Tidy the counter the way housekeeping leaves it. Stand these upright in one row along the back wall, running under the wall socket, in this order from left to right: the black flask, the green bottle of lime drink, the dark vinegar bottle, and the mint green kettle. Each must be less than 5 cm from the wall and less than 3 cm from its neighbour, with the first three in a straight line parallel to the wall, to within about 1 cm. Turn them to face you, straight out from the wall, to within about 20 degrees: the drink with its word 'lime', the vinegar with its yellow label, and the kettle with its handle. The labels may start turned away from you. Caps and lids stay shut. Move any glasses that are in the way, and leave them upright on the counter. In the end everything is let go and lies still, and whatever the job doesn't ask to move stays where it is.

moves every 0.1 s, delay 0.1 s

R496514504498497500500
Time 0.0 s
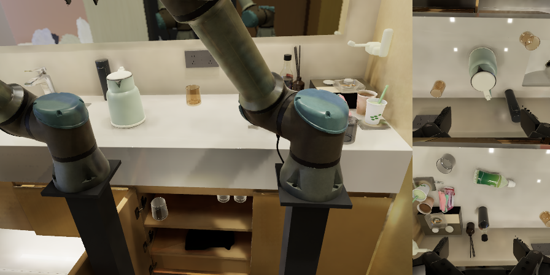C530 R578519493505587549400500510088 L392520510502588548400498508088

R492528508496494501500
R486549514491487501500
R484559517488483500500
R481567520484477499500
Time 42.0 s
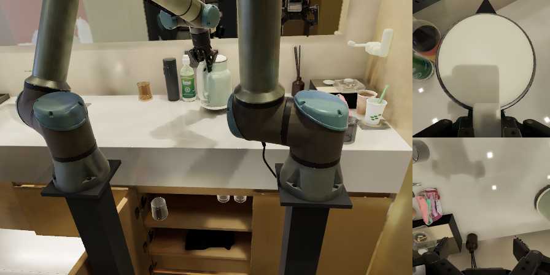C530 R572559532511592536404500529088 L494597566510598519588500453028

L550509525500468500490
L536509531501476500490
L526510530500481500490
L511509523500489500490
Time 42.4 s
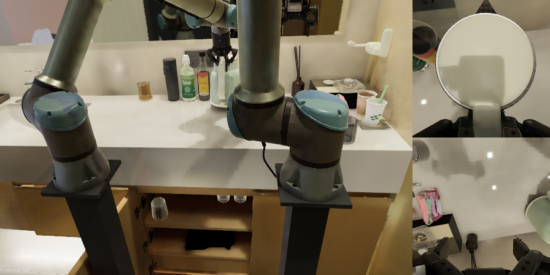C530 R572559532511592536404500529088 L508601576503598521599500484028

L506509518500493500490
L501509507
L501509505
L500506501
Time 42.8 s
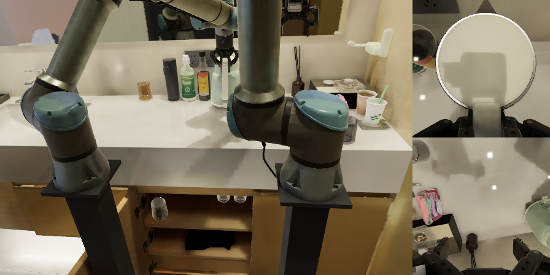C530 R572559532511592536404500529088 L509603580502598521600500490028

L499505500
L499504499
L499504499
L499504499
L499504499
L499504499
L499504499
L499504499500500501517
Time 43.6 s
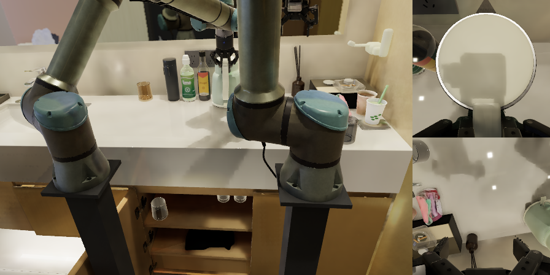C530 R572559532511592536404500529088 L510604580503598521600499490028

L498504499500500501517
L498504499500500501517
L499503499499500501512
L500486497
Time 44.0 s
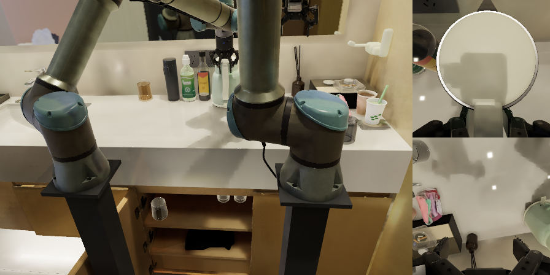C530 R572559532511592536404500529088 L509604580502598521600500490045

L499470493
L499459491
L500459492
L495464491497496500500
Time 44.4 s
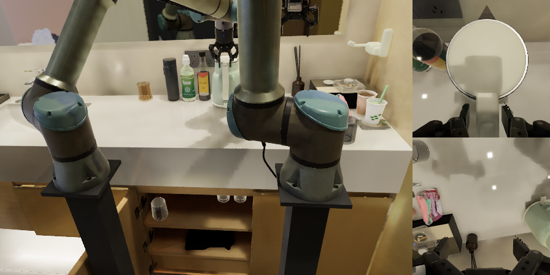C530 R572559532511592536404500529088 L509594577501598520600501490045

L490467488493493500500
L480466482484486500540
L472463478479483500540
L465463476474478498540
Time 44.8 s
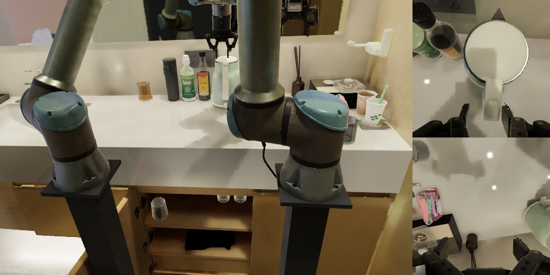C530 R572559532511592536404500529088 L503581571499600504600500504057

L463469475473478497531
L460473475473477494518
L458476473474478493506
L460480476479482493500
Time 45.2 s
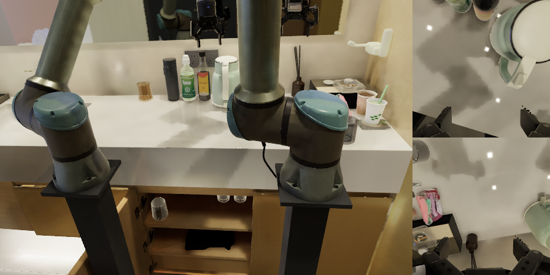C530 R572559532511592536404500529088 L489571562509595471595500532087

L464480480485486494500
L479489489493493497500
L491494495497497499500
hold
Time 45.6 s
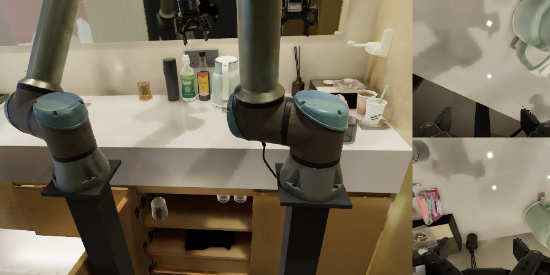C530 R572559532511592536404500529088 L480567557519590461590500543087

hold
hold
hold
hold
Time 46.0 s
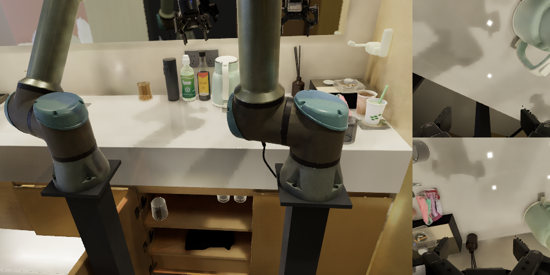C530 R572559532511592536404500529088 L480566557518590460590501543087

hold
hold
hold
hold
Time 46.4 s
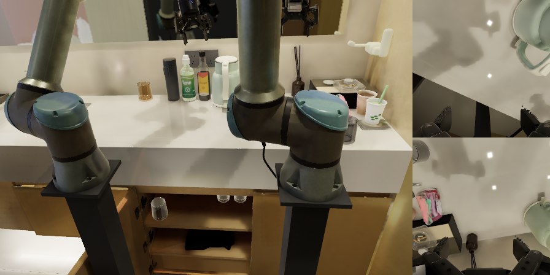C530 R572559532511592536404500529088 L480566557518590460590501543087

hold
hold
hold
hold
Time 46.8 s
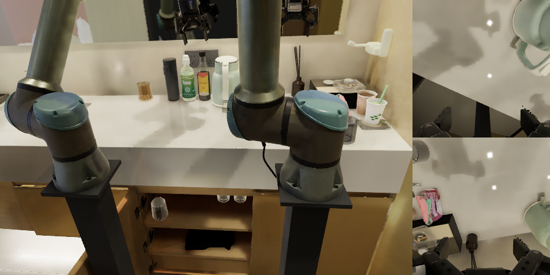C530 R572559532511592536404500529087 L480566557518590460590501543087

hold
hold
hold
hold
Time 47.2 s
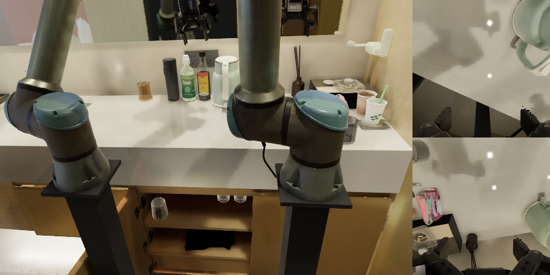C530 R572559532511592536404500529087 L480566557518590460590501543087

done
